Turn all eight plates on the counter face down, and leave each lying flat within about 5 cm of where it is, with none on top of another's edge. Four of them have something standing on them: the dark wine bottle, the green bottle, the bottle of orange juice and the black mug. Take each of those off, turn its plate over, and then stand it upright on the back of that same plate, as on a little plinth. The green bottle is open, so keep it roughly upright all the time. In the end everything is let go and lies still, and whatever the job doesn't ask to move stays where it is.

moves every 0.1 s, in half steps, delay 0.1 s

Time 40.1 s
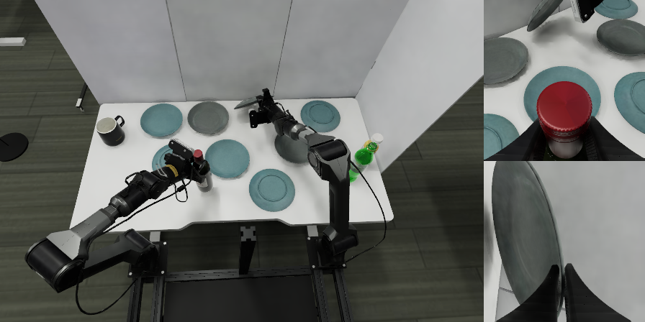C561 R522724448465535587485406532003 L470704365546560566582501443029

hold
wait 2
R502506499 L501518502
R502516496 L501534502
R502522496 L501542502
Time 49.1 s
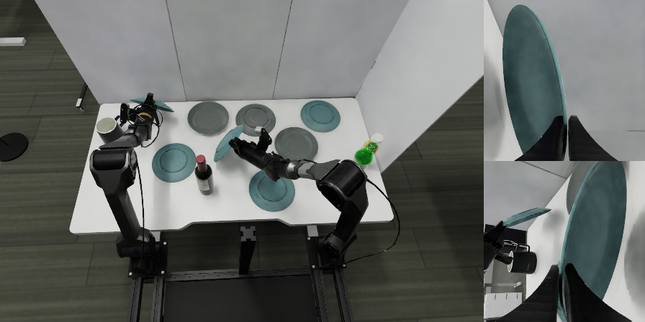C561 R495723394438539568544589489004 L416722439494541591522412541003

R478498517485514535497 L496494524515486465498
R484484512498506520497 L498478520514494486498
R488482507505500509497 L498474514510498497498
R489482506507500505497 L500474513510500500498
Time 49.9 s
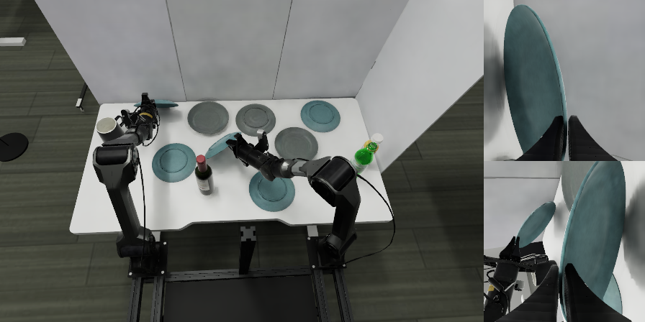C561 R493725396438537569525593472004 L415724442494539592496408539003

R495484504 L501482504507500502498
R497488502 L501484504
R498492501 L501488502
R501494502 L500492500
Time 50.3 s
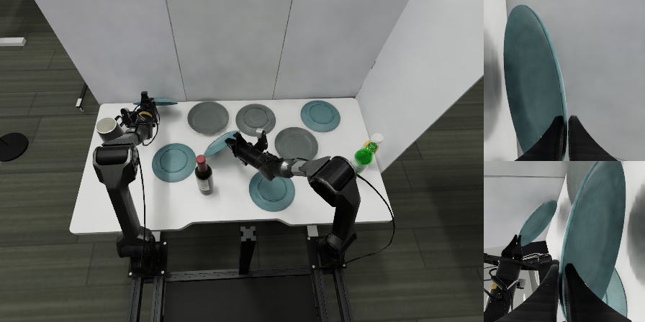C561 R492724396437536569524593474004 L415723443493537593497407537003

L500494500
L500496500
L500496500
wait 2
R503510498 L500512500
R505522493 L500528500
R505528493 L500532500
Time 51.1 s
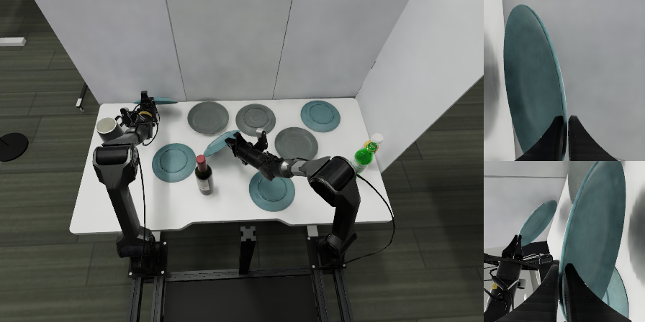C561 R492723397437534569523594475004 L415722443493536593497407536003

R505536493 L500540497
R508534491495498494514 L501538492492502499514
R510528490493498491510 L500532487489502499510
R518536478487498487524 L503538475482500499524
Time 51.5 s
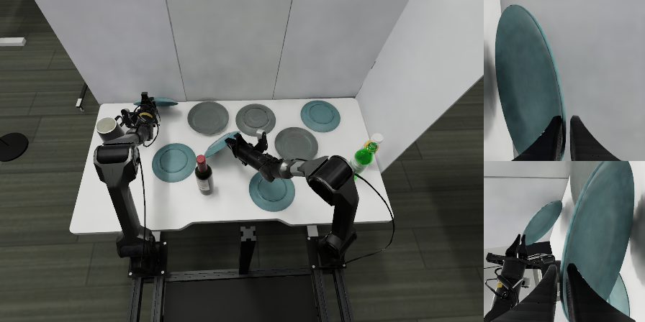C561 R492724397436533570522595476010 L415723444493534594497406534010

R528548468482500484516 L503550462475500497517
R536568461477500477527 L504570451468500498528
R541584458472500474519 L503586446462500497520
R536596461470498472527 L504600451459500497528
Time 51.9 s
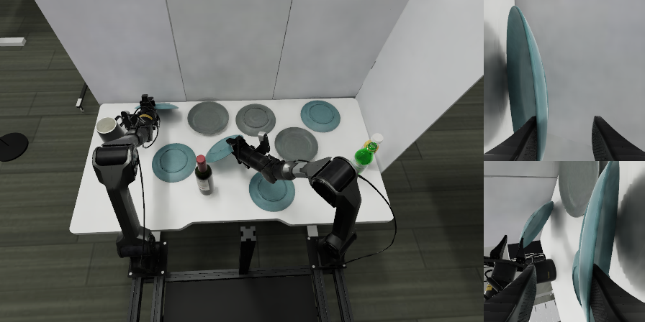C561 R495728394438540568527592471044 L415726440493540591497409540043

R533602464470500472519 L504608453456500496519
R526604472470500475525 L503608465459500497526
R521612478470500475517 L502612470459500497517
R518604484473500475519 L501606479463500496520
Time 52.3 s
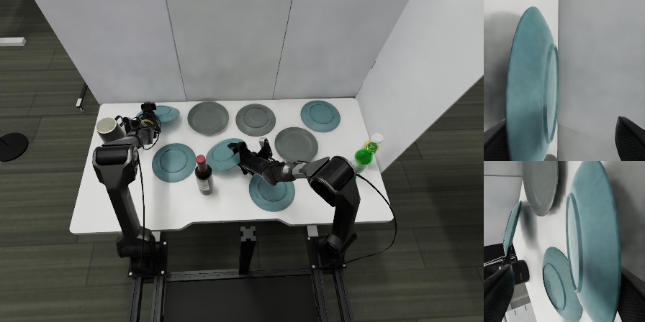C561 R498738390443553563536585462078 L416736435494554584496416554078

R510590490475500479512 L502592486469500496512
R515564483483500485506 L505568473478500497506
R524548476489500489500 L504554456482500499500
R532534467490500490500 L505542445483500498500
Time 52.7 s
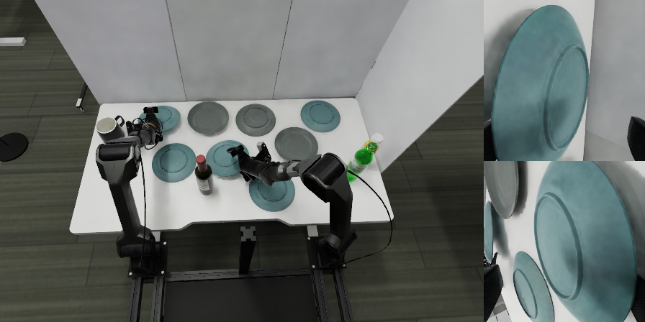C561 R498747389447561558542579455094 L416745434494562578495422562093

R541530458489500489500 L504532441483500498500
R540504461490500490500 L503500446489500499500
R537480463492500493500 L504480453492500499500
R570470473498506494493 L535480457490508500500
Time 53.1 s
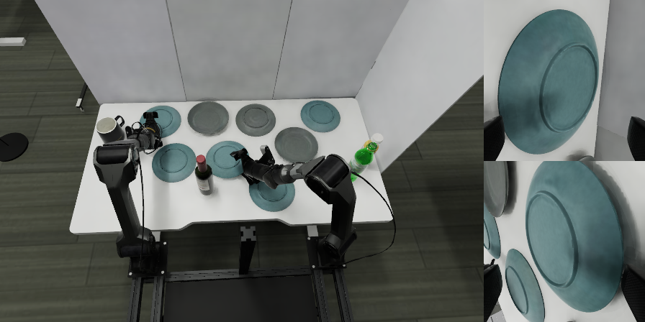C561 R502746386447563557543578454094 L416744428495564576495423564093

R608474478501512492493 L565490459487514500500
R655496490495528491477 L604508464483524501485
R681508497489540493481 L630520468480530501485
R692520501485550494473 L641528472478534502480
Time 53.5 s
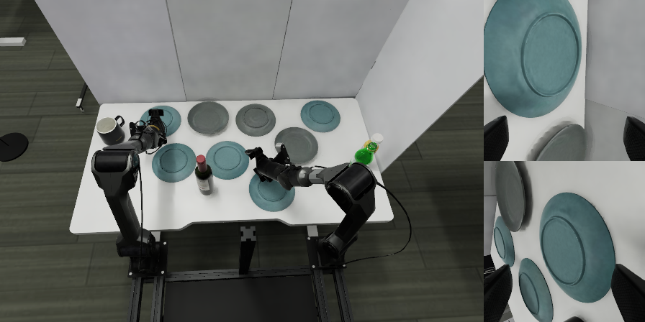C561 R518738385453561564539579453073 L427737426501563578501422563083

R694528500483556498482 L642530477478534502487
R691534497483556498483 L634528483481532502489
R687536492483558498491 L626534485484528502495
R652532489486548498495 L596542483484522502500
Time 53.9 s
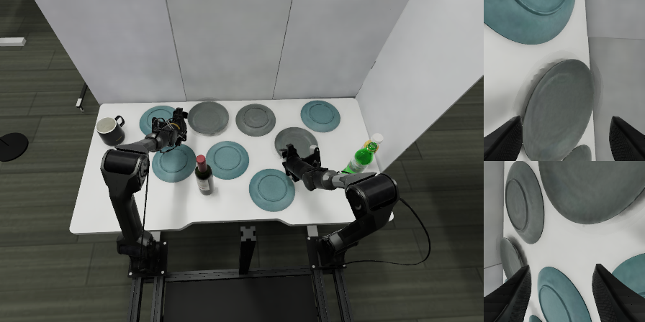C561 R549738388474563573522578441045 L450735425515565574513424564064

R618530485489538499500 L572546481482518504500
R570528483490522500500 L538546480484510505500
R535526480490510500500 L515544480484504505500
R512524480490504500500 L501544482484502505500
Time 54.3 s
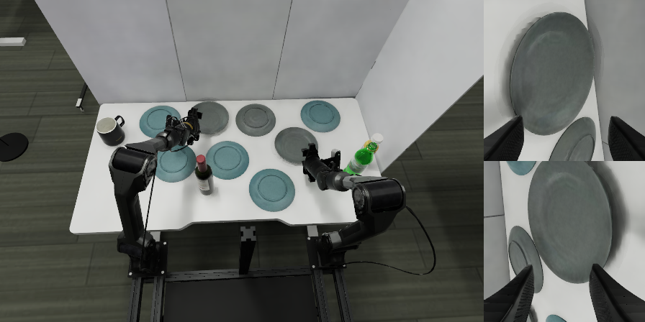C561 R566739389489563577510577437043 L462735425522566572519424563063

R505524478489502499500 L496542482485500504500
R505524478489502499500 L496542482485500504500
R505526478489500499500 L496542482485500504500
R504522482490500500500 L498536484488500504500
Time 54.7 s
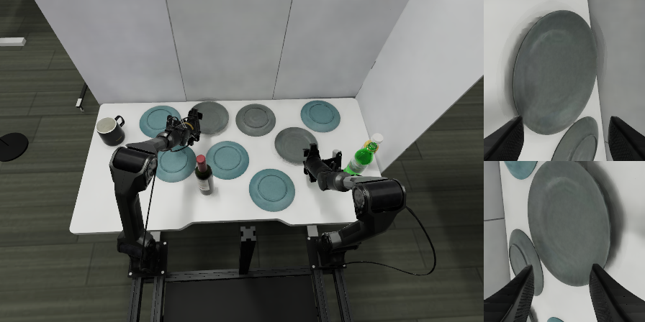C561 R567739389490564576509577437043 L462737425522567571519426564063

R502518486492500499500 L498524488491500502500
R501512492 L499512493
R501508494 L501506494
R500506497 L500504497
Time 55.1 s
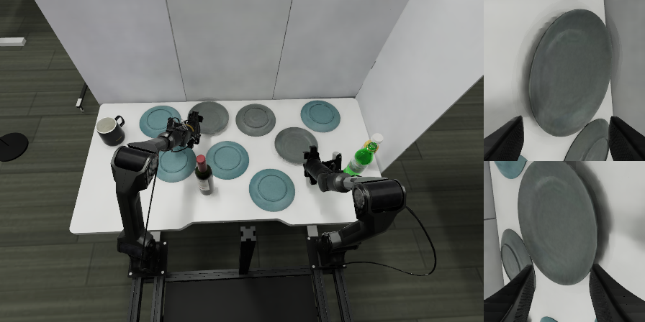C561 R567741387490566574510575435043 L462740424521570568520429567063

hold
hold
hold
hold
hold
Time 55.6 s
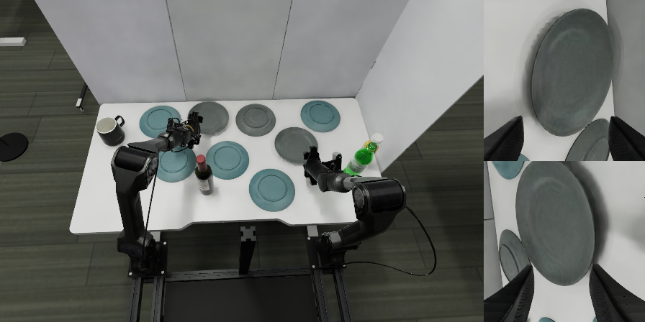C561 R567741387490567574510575434043 L462740423521571568520429568063

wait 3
R498518507 L498514507
R496536511 L496528514
R493554521 L499546524
R493560526 L502550534
R490550533 L505540542506498498500
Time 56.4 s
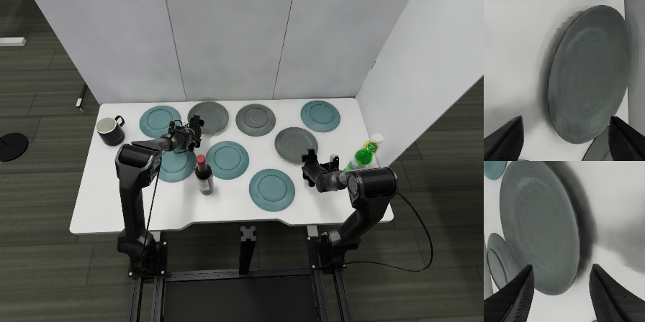C561 R567749388490569572510573432043 L462748423520573565521432570063

R491536540507498502500 L506530546507498499500
R491514550508498501500 L507512551509498498500
R489502554507500502500 L508500552509498498500
R490500546 L508494545506498498500
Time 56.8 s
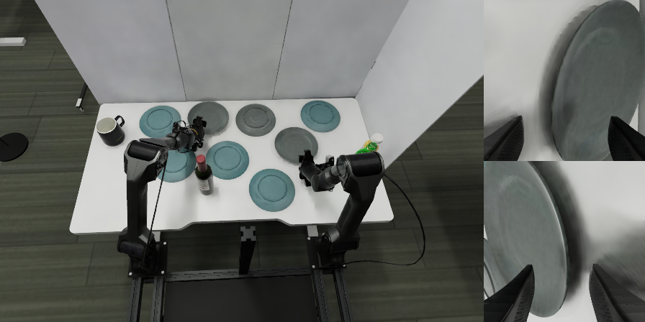C561 R566756393490567573510574433042 L464754429521572566521431569063

R493502539 L506496536
R497502525 L501498524
R497502515 L498498517
R498500507500500500478 L496496508500498500481
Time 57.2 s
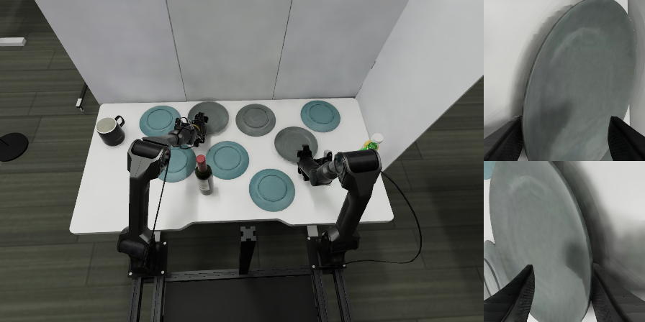C561 R565756398490566574510575434042 L465754434521571568521429568063

R497496502500500500478 L494494502500498500481
R500490503501500502469 L494492499500500500476
R498484504501500502479 L496488501503500500485
R498446504520498502493 L494484499504498499477
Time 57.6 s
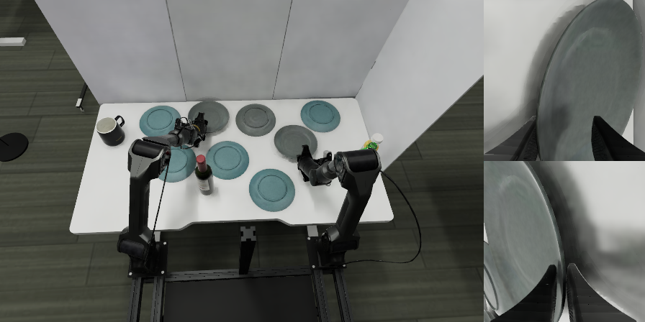C561 R565757398490568573510574433006 L465755433520572566521431569035

R499412498534498504500 L496480501504498499484
R499362498548488490500 L495476504506498498477
R498318507563478476500 L495470507506498498484
R497320515563458438497 L493432498523500494500
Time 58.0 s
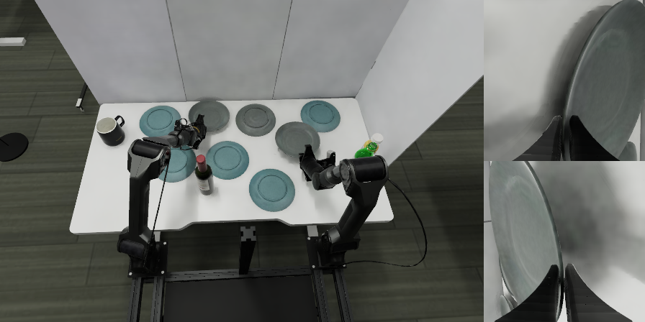C561 R566746395489558581514581443004 L465756432520572566521431569004

R497344512558448406497 L489412483535500493500
R494384512547442382497 L489366483555512502500
R495414509539442372497 L493316498574522516500
R494436515534444369497 L498308517582542552498
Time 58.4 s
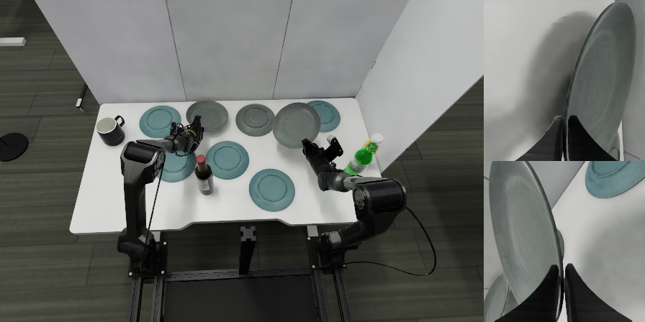C561 R565726396487541590566571477004 L463747427522564574523423559003

R495438522534446369497 L501324524581554584498
R492442529534446369497 L501368524571556609498
R494444531535446370497 L502400522563554618498
R492450535535448370497 L503420526557552623498
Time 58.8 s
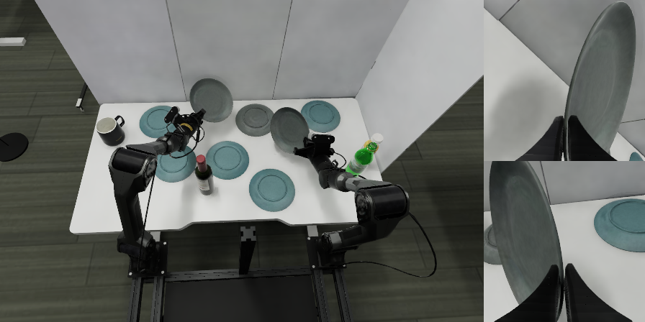C561 R564723397486541590599507513004 L464727429525545586570430516003

R493454536535448370497 L502424532557552623498
R492462542534448369497 L503426536555550625498
R490472546534450369497 L503434536554548623498
R490480549533452371497 L504444540551548626498
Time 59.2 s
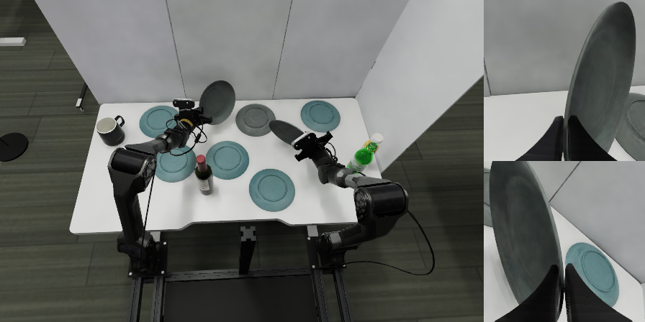C561 R563721401485540591568438539004 L465721432526541588596493475003

R490484551534452376497 L504456543551548626498
R490492546531462404497 L503466546548546625498
R491500540527472430497 L504472548548546625498
R492490529521486465497 L504478550547544624498
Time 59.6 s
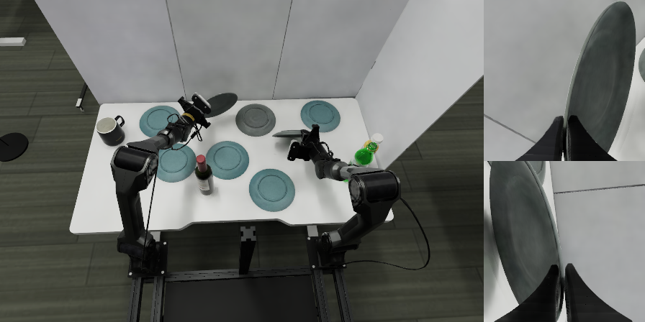C561 R563725407485540591505409541004 L467719437526539588563563454003

R495484519516494485497 L504484553546544622498
R496482514510498497497 L500496546539534594498
R496480511508498501497 L499504537529522566498
R496480511507500502497 L497492525520510532498
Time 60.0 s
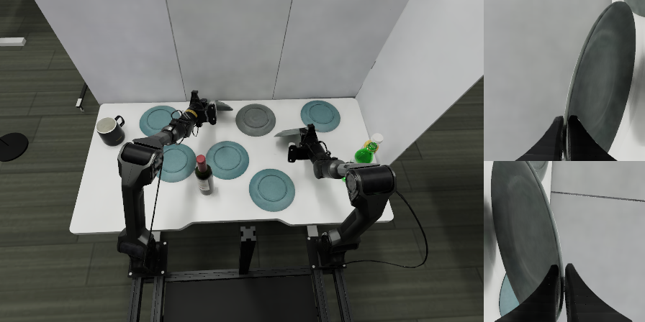C561 R562726408485537592492407536004 L469723443527538588500592460003

R496480511507500502497 L495482519516504513498
R497480510507500502497 L494480512510500503498
R496482508505500503497 L494480512509498498498
R497484505 L493478511508498497498
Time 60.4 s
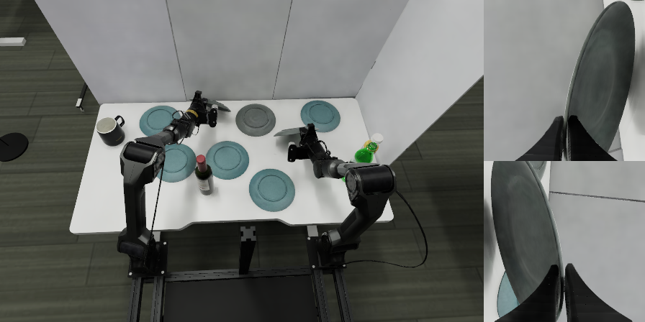C561 R562725409485536592492407535004 L469724444527537589488593465003

R498488504 L493478511508498497498
R500490503 L495480509506498498498
R500492500 L496480508506498498498
R500494500 L499482506506498498498
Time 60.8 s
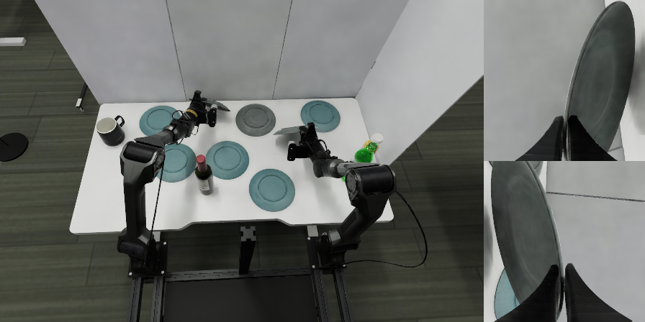C561 R562724410485535592493406535004 L469724445526537589488593465003

R500496500 L501484504
R500496500 L500488503
R500496500 L501490502
L503494500
